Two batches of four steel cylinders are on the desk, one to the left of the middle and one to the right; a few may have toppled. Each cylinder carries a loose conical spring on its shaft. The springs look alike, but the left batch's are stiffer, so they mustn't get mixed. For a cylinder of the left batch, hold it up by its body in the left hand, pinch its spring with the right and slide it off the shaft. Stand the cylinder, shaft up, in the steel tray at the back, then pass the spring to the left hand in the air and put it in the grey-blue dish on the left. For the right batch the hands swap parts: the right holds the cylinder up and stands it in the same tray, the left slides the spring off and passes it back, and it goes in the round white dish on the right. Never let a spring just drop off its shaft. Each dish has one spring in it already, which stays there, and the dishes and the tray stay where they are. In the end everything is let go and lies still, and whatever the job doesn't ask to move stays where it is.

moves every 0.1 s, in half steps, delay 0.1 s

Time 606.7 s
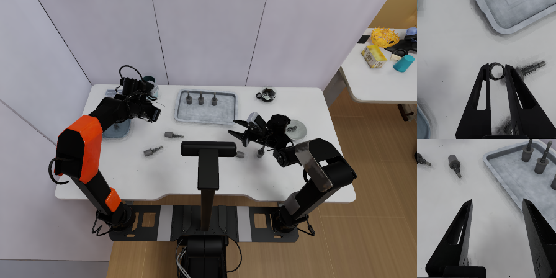C560 R529679368417526549550498586048 L450680387533578554586499448015

R547508482494500491506 L438510502503494500490
R554512475493496490506 L431514501501496499490
R562510475492498489500 L415520502500492500490
R545502486496502493500 L435514502500492500490
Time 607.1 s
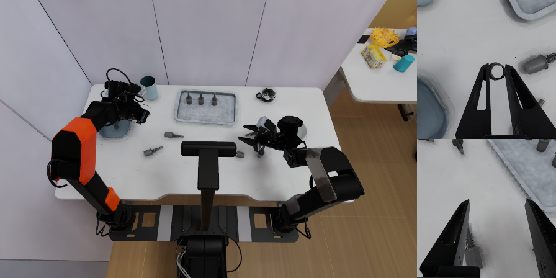C560 R539682363418534546548498588053 L438682387533577555586499450015

R545502486494502494505 L436514501500492500490
R554508478494498491505 L429516502501494499490
R564510477492500489500 L415520502500490500490
R545504484493500493500 L435516502500492500490
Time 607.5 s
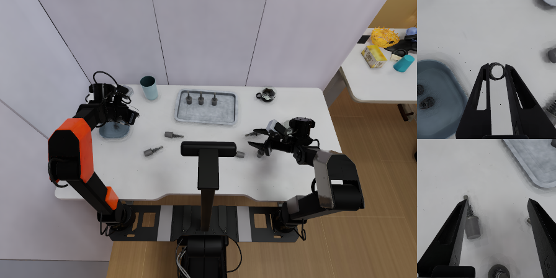C560 R549684358419541543546498589058 L427684387532576556588499452015

R544502485494500494505 L436520501500492500490
R553508479494498491505 L431526501
R560510478489502491500 L422528501497492500490
R545506486490502496500 L438524502497492500490
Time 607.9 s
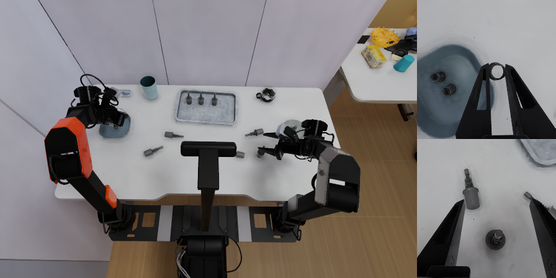C560 R558685354422548540544497590062 L415688387530576558589499454015

R534508492493502499500 L453530504497494500490
R527514490494500497500 L466532502
R524516490494502497500 L470534501
R520512492 L476528501499496499490
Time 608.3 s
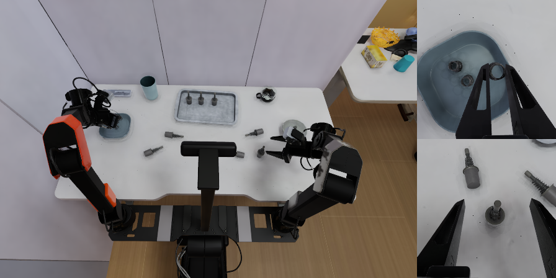C560 R564687352423551538543498590062 L409692388529577557590499456015

R517508495497500497500 L479524501
R513508496 L482520501
R511506497 L484518501
R511508494 L484516501
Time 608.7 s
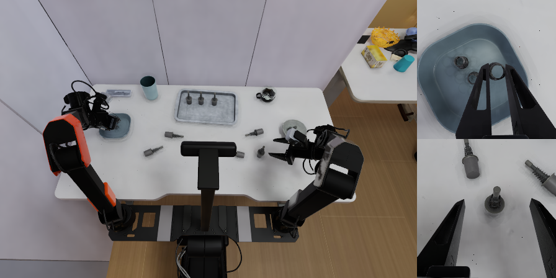C560 R566689351423552537543498590062 L406696388528577558590499457015

R511508494497500500500 L484516501
R510506496 L486516500
R507504499 L490510498
L493506499
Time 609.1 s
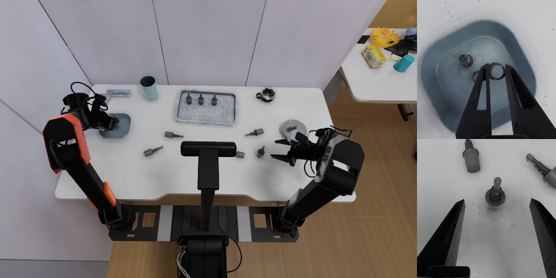C560 R568690350423552537543499590062 L405698389528577557591498457015

L494502500
L494502500
L496502499
L496502499
hold
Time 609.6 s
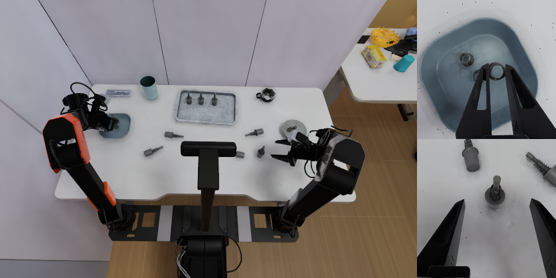C560 R568690350423552537543499590062 L404698389528577558591498458015

hold
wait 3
R493524504 L504504510500502500490
R486550508 L508508520500506500490
R476568507499498499493 L512520521500510500490
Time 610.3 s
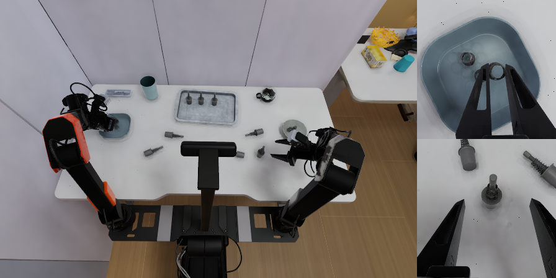C560 R568694352424552538544498590062 L404699389529577557590498457015

R470572507497498500493 L514528520500514500490
R469568505500498500495 L514534517499514499490
R469558505500498500485 L510538513499508499490
R466550505499498501486 L507540507
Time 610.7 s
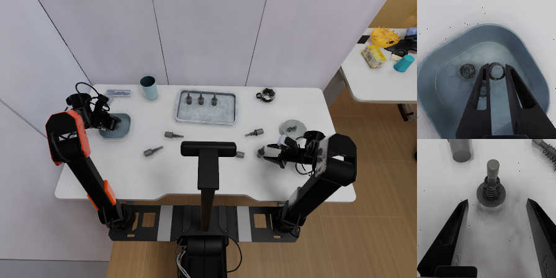C560 R563707354424553538544499590049 L405703393533576556587499451015

R472536505500498500490 L507534501
R477524503 L507528499
R486510500500498500474 L506514500497502500514
R493504499501498501475 L506506500497502500507
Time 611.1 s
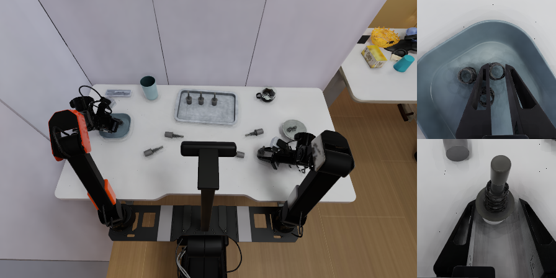C560 R559712356424553537544499590028 L405708393533576556587499450017

R499502499500498500487 L507502501
R499500499500500500490 L507500501
R499502499499500501490 L507500501
R499502499499500501490 L506500500
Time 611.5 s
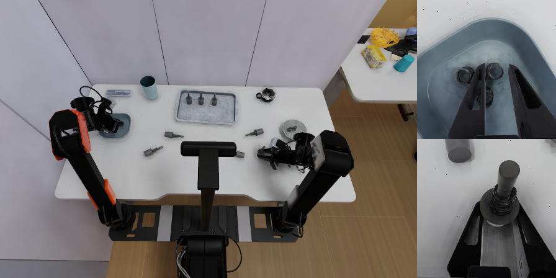C560 R559712355424553537543499590025 L405709393533577555587498450022

L504500501
R499492499 L501484499
R499484499 L501468496
R493474501 L521452493509506494500
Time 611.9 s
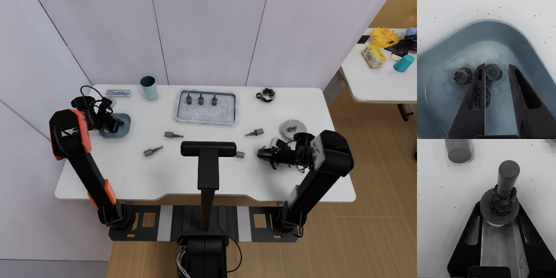C560 R559712355424554537544501590025 L406708392534578553586496450022

R486466508 L541440491516510490500
R486466511 L541446488513510490500
R472466514 L551454486514510489500
R460466519 L561460485516512487500
